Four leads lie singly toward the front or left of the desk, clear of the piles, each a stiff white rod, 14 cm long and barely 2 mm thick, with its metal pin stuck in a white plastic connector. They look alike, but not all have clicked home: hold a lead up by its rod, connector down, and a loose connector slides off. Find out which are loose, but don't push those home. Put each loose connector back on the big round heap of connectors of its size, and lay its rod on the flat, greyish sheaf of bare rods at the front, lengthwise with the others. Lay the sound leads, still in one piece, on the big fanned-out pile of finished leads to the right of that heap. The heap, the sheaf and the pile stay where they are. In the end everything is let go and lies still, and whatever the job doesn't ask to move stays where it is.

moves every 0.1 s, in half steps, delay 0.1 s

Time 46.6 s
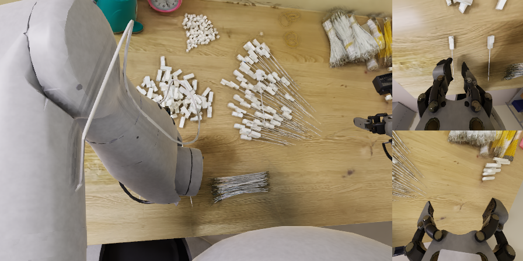C569 R669686318515585550592470524121e652642209 L530710283504599516600497493019e488580283

L494500501
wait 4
L498506500
L500510500
L500514500
L502514500
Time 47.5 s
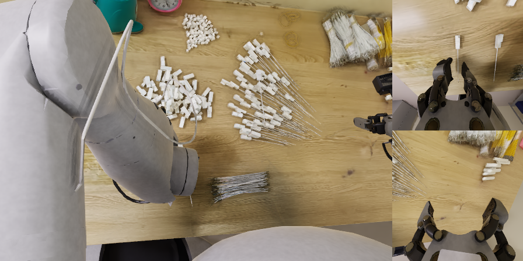C569 R669686318515585550592470524121e652642209 L529711283503599517600498493019e488580283

L502514500
L502512500
L502510500
L502508500
L502508502
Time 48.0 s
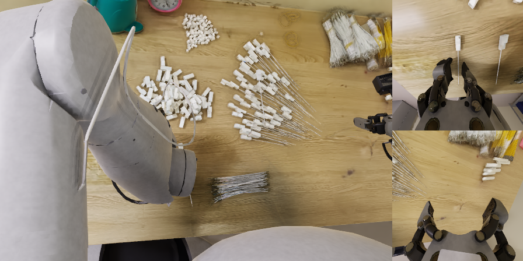C569 R669686318515585550592470524121e652642209 L529714283503599517600499493019e489582283

L502510502
L500500500
hold
hold
L500498500
L500496498
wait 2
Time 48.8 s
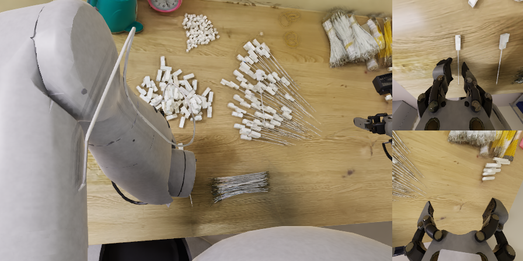C569 R669686318515585550592470524121e652642209 L529714283503599517600498493020e489582283

hold
hold
L502502502500500500490
L506506501500500500490
L504504501500500500484
L504502497500500500489
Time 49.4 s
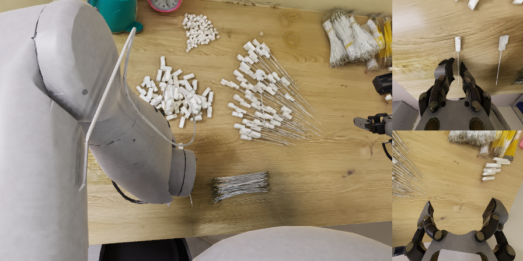C569 R669686318515585550592470524121e652642209 L529714283503598517600499493007e489582283

hold
hold
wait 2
L502474498514500500500
L502448500530500499500
L503416493532502497500
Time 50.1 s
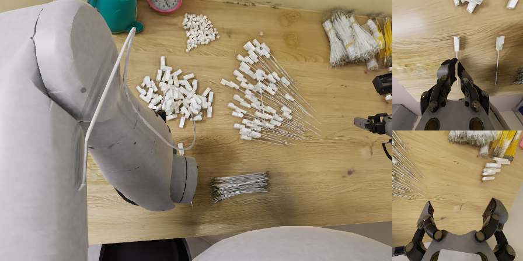C569 R669686318515585550592470524121e652642209 L529711284503597525600499493000e489582283

L501396494532502497500
L501432496518500499500
L503480495
hold
hold
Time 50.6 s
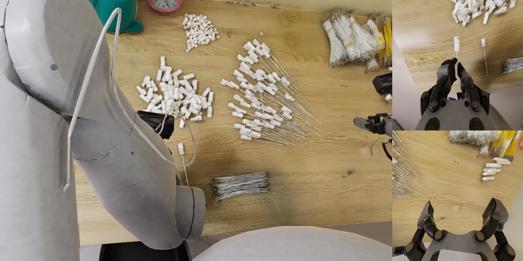C569 R669686318515585550592470524121e652642209 L529696283504591541600499493000e486577283

hold
L515502514499494494500e496506501
L550508544499476482500e490524500
L589512582497454468500e486548498
L606510608491438459500e481562495
L593504620488434455500e480566491
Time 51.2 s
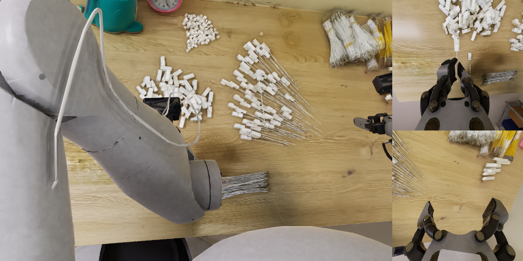C569 R669686318515585550592470524121e652642209 L541698294508591540598484515000e484582283

L566500611489440459500e482556491
L533500576494458475500e488538492
L511502531498482490500e495518497
L503502504
hold
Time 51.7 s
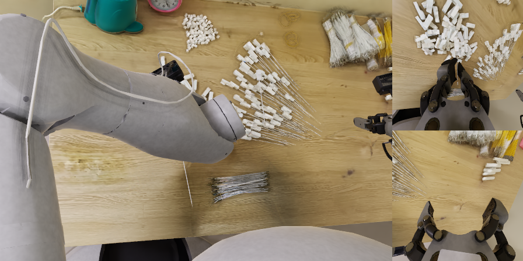C569 R669686318515585550592470524121e652642209 L553698312516591539580465549000e480592281

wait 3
L500502500486500490500
L500504500470500481500
L494500513468498479500
L494498515470498479500
L494496513470498479500
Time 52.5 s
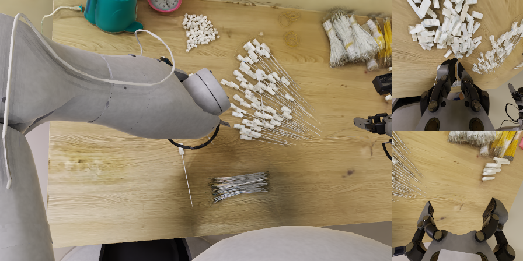C569 R669686318515585550592470524121e652642209 L554700310529594519575466556000e476591281

L492492514470498479500
L491488516470498479500
L491486516468498479500
L491480516468498479500
L491476516470498479500
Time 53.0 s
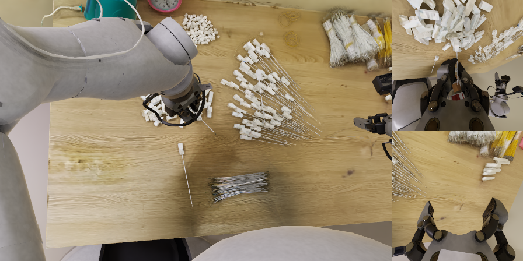C569 R669686318515585550592470524121e652642209 L554696311548587491568469567000e472591280

L494454511484500489500
L495432507
L501448504
L501480506
hold
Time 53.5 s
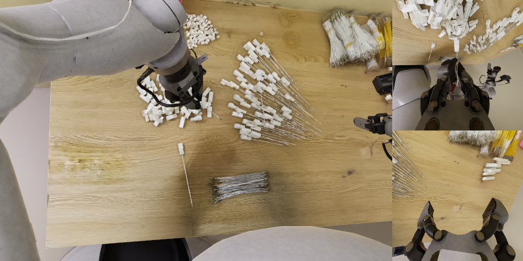C569 R669686318515585550592470524121e652642209 L553685313554582483565471570000e471588280

hold
L507512505505502505500e511504502
L532536523520508511500e540520507
L572560541537514516500e577542511
L614566552549516516500e607558506
L647554550557514513500e625564495
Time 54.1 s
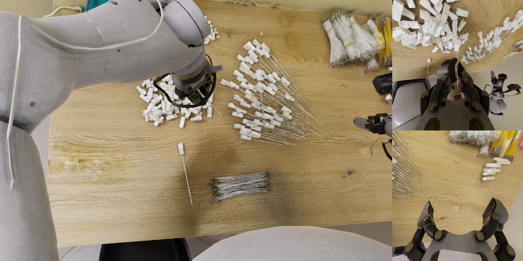C569 R669686318515585550592470524121e652642209 L561694321545589498573465559000e481593281

L665530541558512506500e629562482
L663504525551508501500e619554472
L636488511540504497500e596540469
L587488501524502496500e561522477
L536496498508500499500e525510490
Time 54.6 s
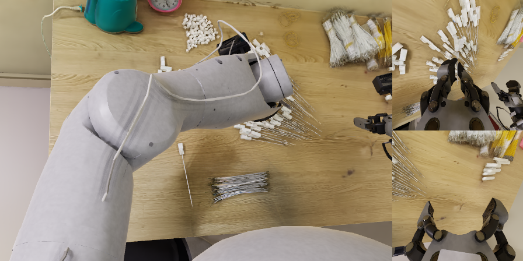C569 R669686318515585550592470524121e652642209 L597698331542584535578447533000e508605277

L507498503
hold
hold
hold
L503530506
L504554510
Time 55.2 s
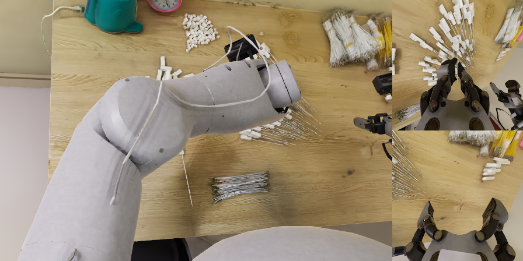C569 R669686318515585550592470524121e652642209 L600698332543583537578446532000e511607275

L501548504
L500520502500500500520
L500504500500500500520
L500502498500500500515
hold
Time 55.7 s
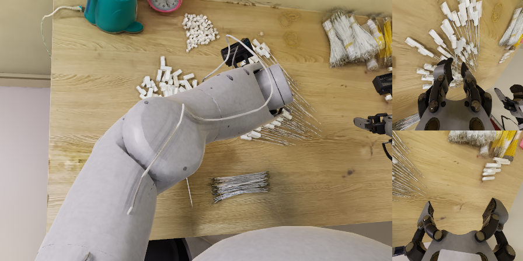C569 R669686318515585550592470524121e652642209 L600705333543583537578446532018e516610271

hold
hold
hold
L500452500
L500404500
L503422508
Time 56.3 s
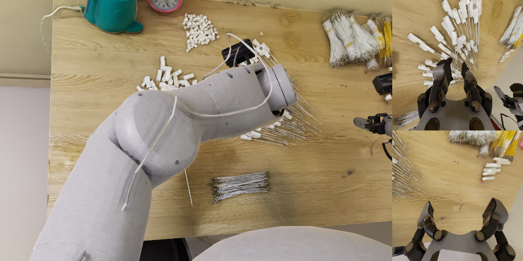C569 R669686318515585550592470524121e652642209 L600700331542584536578447533019e514609273

L505470505
hold
hold
hold
L496504489496504503500e496494503
L484518452490514510500e490482510
